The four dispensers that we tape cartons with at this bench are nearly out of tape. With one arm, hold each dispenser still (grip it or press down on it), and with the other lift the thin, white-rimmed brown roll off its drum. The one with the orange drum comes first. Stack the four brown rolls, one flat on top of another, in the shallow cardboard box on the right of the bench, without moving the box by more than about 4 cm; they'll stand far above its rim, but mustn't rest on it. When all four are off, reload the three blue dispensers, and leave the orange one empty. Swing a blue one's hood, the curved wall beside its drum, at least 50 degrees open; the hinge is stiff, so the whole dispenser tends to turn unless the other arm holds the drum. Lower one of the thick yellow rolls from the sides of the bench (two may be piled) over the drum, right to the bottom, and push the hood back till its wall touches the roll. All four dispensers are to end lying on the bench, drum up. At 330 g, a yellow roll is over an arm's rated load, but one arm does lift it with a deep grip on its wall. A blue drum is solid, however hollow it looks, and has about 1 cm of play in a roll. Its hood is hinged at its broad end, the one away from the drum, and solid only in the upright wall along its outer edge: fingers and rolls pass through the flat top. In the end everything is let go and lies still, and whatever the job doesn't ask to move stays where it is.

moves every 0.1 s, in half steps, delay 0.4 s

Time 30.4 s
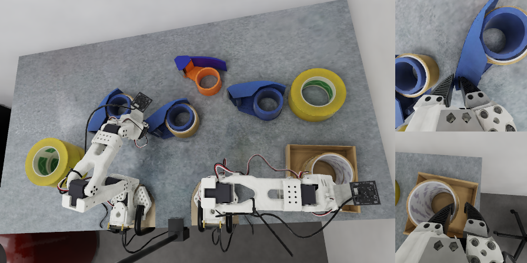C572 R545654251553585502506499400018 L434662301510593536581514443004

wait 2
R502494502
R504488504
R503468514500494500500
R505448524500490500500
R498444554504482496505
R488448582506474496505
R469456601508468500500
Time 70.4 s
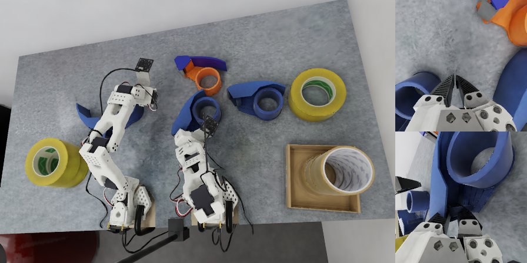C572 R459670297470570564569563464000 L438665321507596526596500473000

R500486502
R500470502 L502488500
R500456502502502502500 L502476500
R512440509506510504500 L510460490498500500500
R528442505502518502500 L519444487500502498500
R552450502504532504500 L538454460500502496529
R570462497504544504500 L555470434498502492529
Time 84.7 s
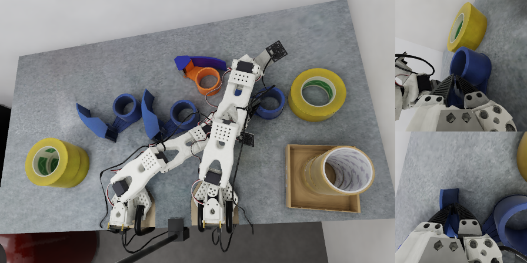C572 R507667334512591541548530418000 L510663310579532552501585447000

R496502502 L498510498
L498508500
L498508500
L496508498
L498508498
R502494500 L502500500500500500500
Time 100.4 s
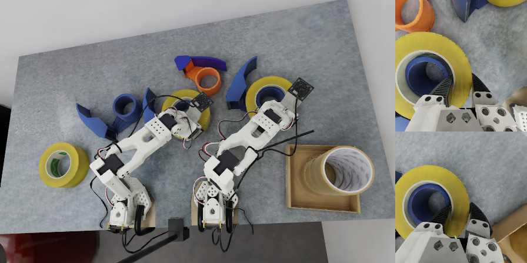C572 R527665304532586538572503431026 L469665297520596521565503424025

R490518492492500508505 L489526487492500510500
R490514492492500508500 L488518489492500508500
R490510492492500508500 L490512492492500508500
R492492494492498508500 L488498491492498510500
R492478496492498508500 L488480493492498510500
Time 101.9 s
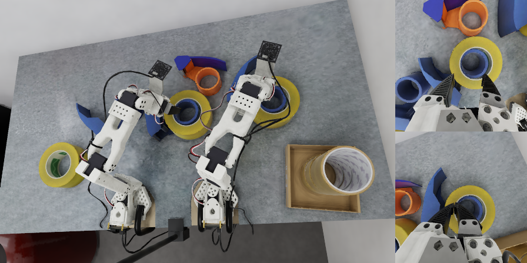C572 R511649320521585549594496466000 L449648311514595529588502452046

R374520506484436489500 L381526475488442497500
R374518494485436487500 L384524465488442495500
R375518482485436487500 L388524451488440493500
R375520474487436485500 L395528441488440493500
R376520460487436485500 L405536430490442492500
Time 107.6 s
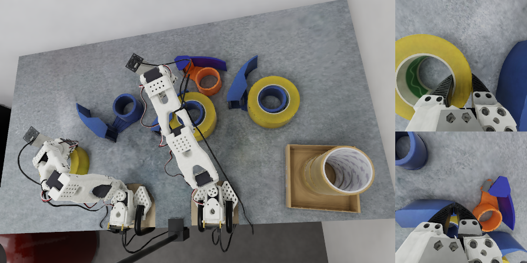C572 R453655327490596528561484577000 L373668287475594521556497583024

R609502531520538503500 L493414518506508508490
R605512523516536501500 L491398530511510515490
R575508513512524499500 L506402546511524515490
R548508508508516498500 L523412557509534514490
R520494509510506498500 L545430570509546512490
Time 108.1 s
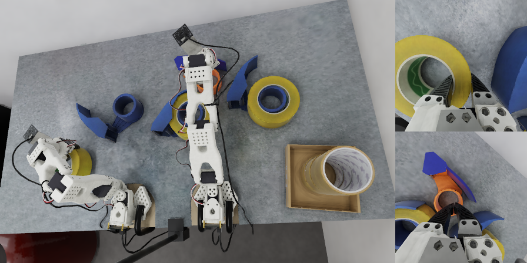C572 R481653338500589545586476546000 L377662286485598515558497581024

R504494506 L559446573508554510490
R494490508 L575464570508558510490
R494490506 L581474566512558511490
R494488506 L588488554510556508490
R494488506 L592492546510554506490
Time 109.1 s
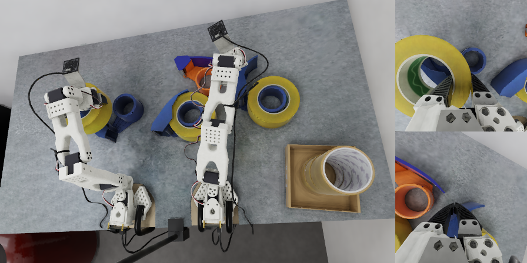C572 R497656340509586550592474528000 L410646313497596527600501509024

L512484505512506501490
L502478508514502499490
L498478510514500499490
L498478510512500499490
L498476510514500499490
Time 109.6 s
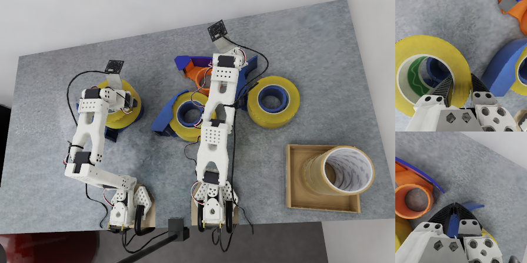C572 R497656340509586550592474528000 L425654314503597524598502482024

L497476512514500499490
L497476512512500499490
L498482508510498498490
L500486506508500500490
L500494504
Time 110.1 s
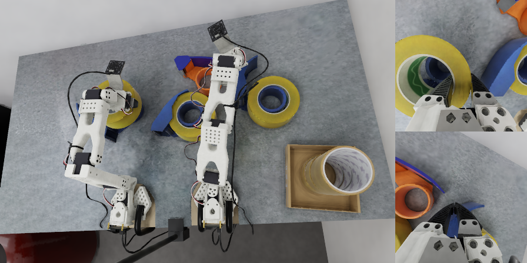C572 R497656340509586550592474528000 L425653314503597525598502481024

hold
hold
hold
hold
R498514500496500500500 L504502498
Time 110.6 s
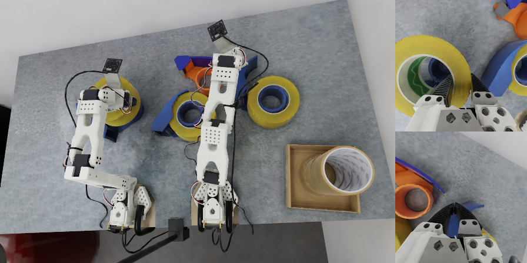C572 R497656341509586550592474528000 L425651315503596529598503481024

R498528502494500502500 L508506498500504500490
R502546500492500502500 L514508497500506500490
R502556498490502502500 L516512495498506500490
R521540489488508503500 L510518494
R537528478486514503500 L504520496
R553506478494518502500 L502524494
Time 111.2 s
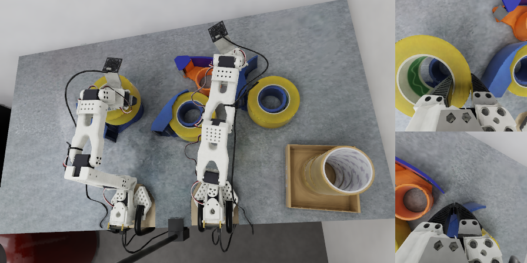C572 R497659341509587549593475528000 L426651315503595531598503480024

R559506475494522502500 L502522494
R555506473494520504500 L504524496496502500490
R549508472494518502500 L506526494
R539508472494516504500 L504526494
R531506473494514504500 L504528492492502502490
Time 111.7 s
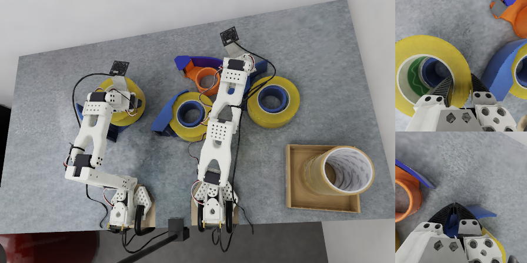C572 R504665339511589544595477522000 L428655315504595531597503478024

R519506477494510504500 L502518494494502502490
R515508477496508502500 L502510494
R511508482496506502500 L502508494
R505510488494504504500 L502508494
R506510492 L500508494
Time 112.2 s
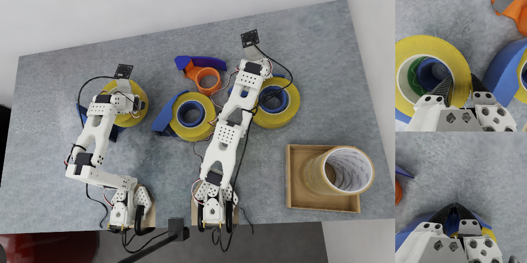C572 R514664334515590541597479511000 L428659315504595530597503477024

R506510492 L502508494
R504510490 L502506496
R502510490 L500504498
R502508494
R504506494
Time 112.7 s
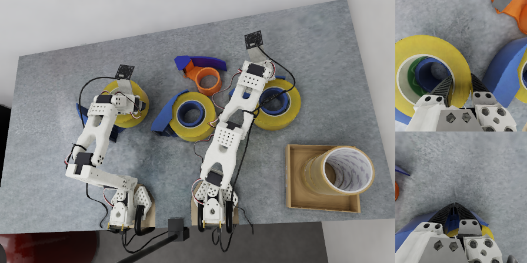C572 R515664333516590541597479508000 L428659315504595530597503476024

R502504494
R500504496
hold
hold
hold
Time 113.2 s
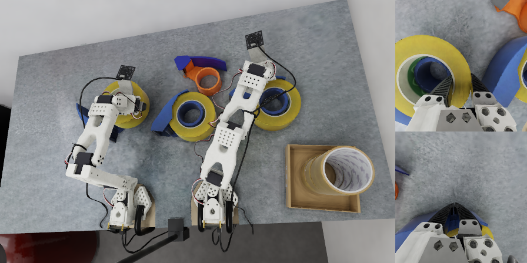C572 R516664332516590540597479508000 L429660314504596529597503476024

hold
R500494502502498498500 L500506498
R502486506 L502512500
R498460506510500496500 L502520498498500500490
R496438506516500493500 L502528498
R485420479524508495540 L502528496496500500490
R472414451528516497540 L502528492
R462420422528522503540 L502526492496500500490
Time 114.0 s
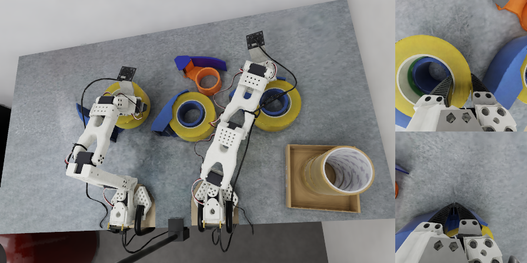C572 R516664331516591539598480508000 L429662314504596529597503476024

R456428410528524505523 L503528488492500502490
R467446434524518503510 L503524486490500502519
R478460459518512501500 L503522484490500502519
R489474483510506500500 L501520484490500502516
R496484500506500498500 L501518484488500501505
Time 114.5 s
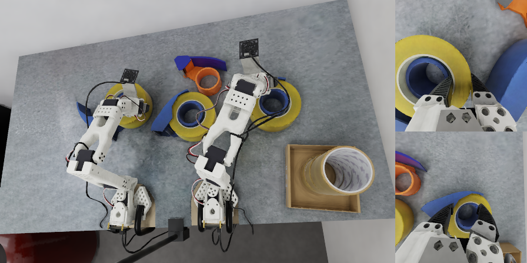C572 R510647317520585549598481492044 L429665316505594533597503476024

R498488506506500498500 L501510486488500501500
R500486506508500498500 L499502488488500501500
R500486506508500496500 L497482488488498501500
R500486506508500496500 L494460494490496500500
R500490504506500498500 L468450503492484500460
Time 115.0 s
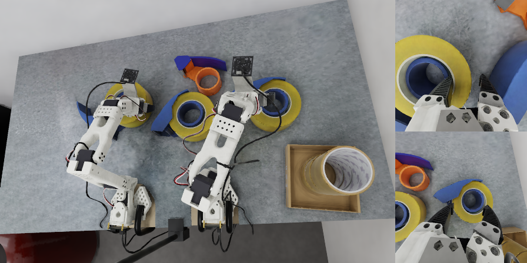C572 R506642309523581553597484483050 L429665316505594534597504476042

R498492504 L444448507492472498460
R498494502 L410464506488454497471
R500496502 L388484503486442495491
L376504486484438493500
L377508478486440493500
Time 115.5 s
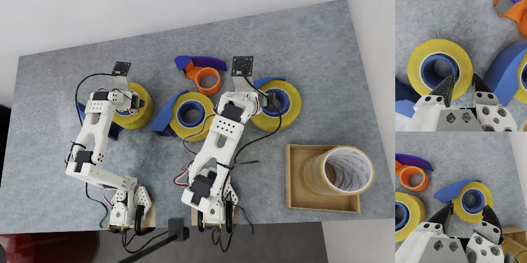C572 R506642309523581554597484482050 L425655316503595530598503481019

L384520465484440491500
L392528457488442489500
L426530461488458491500
L453526470490474492500
L483520481490488492500
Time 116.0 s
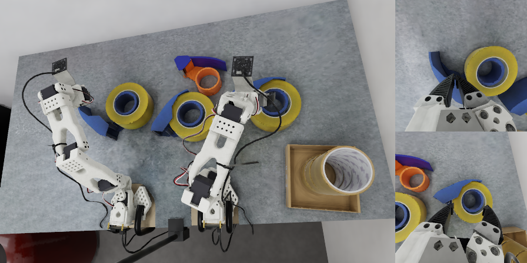C572 R506641309523581554597484482050 L394650316492597524595500532000

L498514490492494494500
L504512492494498494500
L504512492492498494500
L506512492492498494500
L506512492492498494500
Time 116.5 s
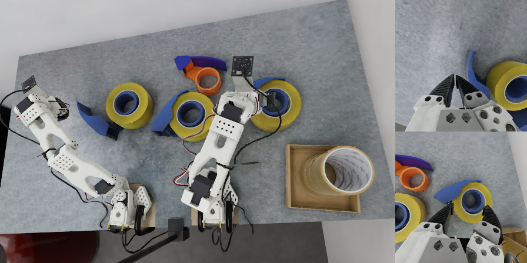C572 R506641309523581554597484482050 L378653310489598519583498556000

L504510494494498496500
L502508496
L502506498
hold
hold
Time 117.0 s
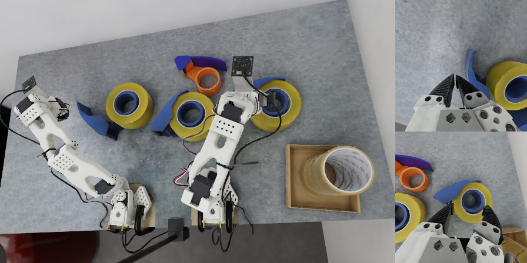C572 R506641309523581554597484482050 L378653309490598518582498557000

hold
L498514502
L496528504
L496544508498502498500
L497552512
L513538523498510500500
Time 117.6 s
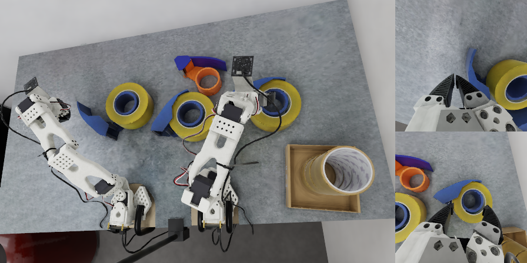C572 R506641309523581554597484482050 L379655309492598516582498557000

L528518535500518500500
L536504546506522504500
L540500548508524506500
L540502546510522506500
L544500544512522507500
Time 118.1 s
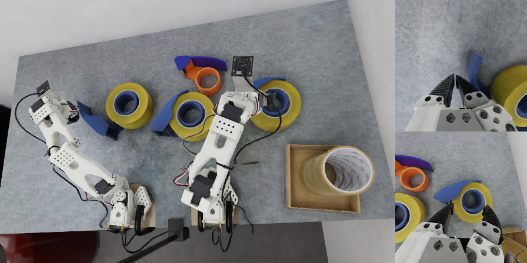C572 R506641309523581554597484482050 L379664312493599515583498555000

L546502538510522504500
L545502532508522504500
L541502522504518502500
L537502516500514500500
L535502514500514500500
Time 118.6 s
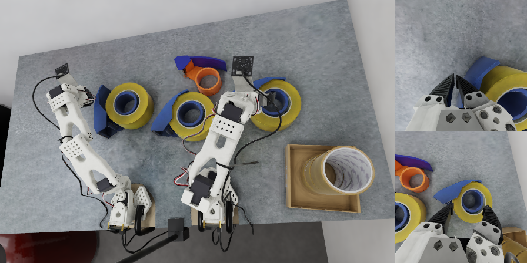C572 R506641309523581554597484482050 L390664323492597523593498538000

L534502510500514500500
L534502504498514500500
L528504499498512500500
L518506499498506500500
L512508499
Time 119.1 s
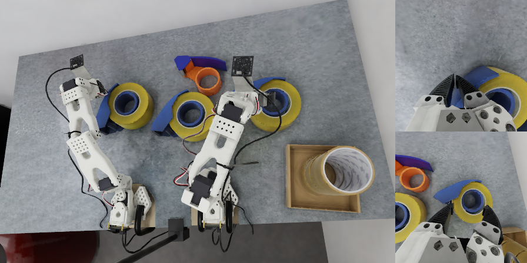C572 R506641309523581554597484482050 L398664328494596528597499526000

L510506498
L510508498
L510508498
L510506498
L508506498
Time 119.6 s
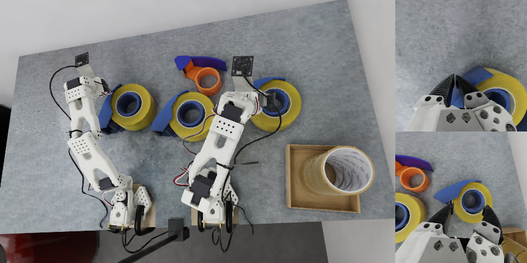C572 R506641309523581554597484482050 L401663329494596529597499522000

L504504498
L502504498
L502504500
hold
L500494500500500500500
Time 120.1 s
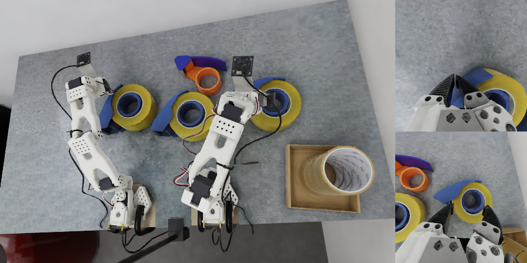C572 R506641309523581554597484482050 L402663329495596529598499521000

L498488504502500500500
L494464504510498502500
L492442506518498505500
L497428480526498507540
L498420458534496510540
L509424430536496510540
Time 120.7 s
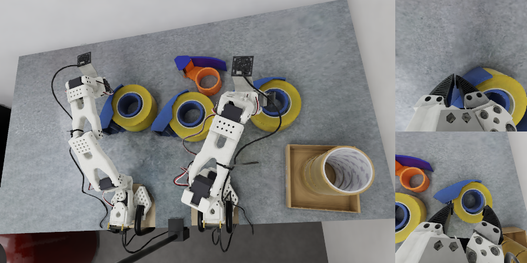C572 R506641309523581554597484482050 L403663329495596528598499521000

L514430421536496508521
L509448440528496507509
L504464462522498505500
L499476486514498503500
L494484500510498502500
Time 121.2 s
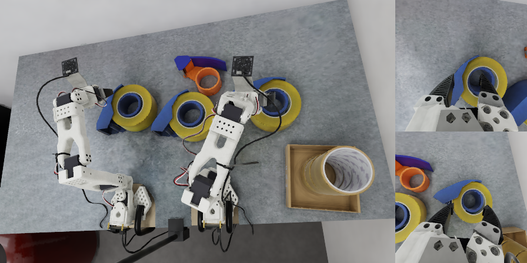C572 R506641309523581554597484482050 L406647318490587548598500520044

L492488504508498502500
L492488504506496500500
L492488504506496500500
L492486506508496502500
L494490504506498502500
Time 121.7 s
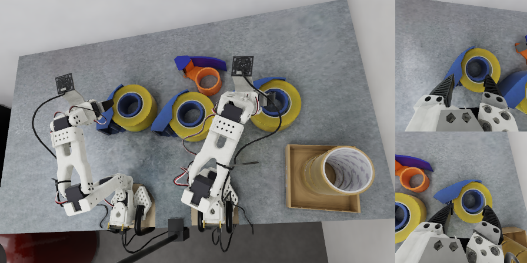C572 R506641309523581554597484482050 L408642310489582556598500520049

L496492502
L498494502
L498494502
hold
hold
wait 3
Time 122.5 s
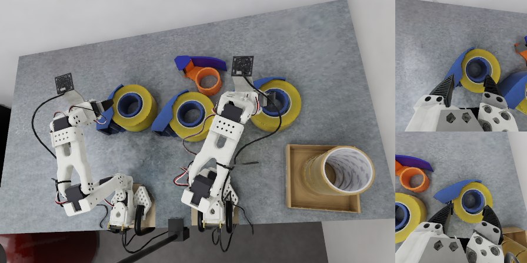C572 R506641309523581554597484482050 L408641310488582556598500520049

hold
hold
hold
hold
hold
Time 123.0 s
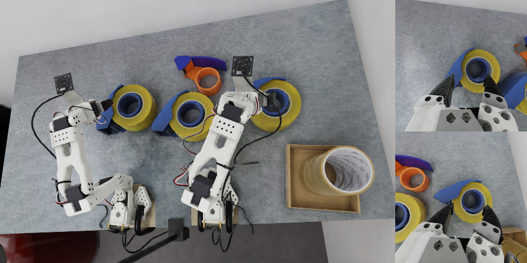C572 R506641309523581554597484482050 L407641310488581557598500520049

hold
hold
hold
hold
hold
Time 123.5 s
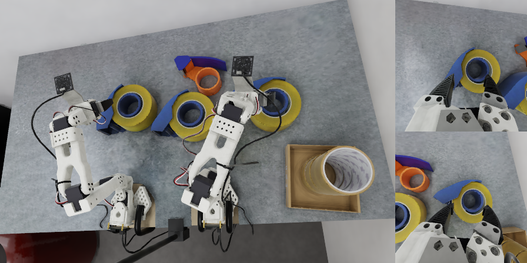C572 R506641309523581554597484482050 L407641310488581557598500520049

done
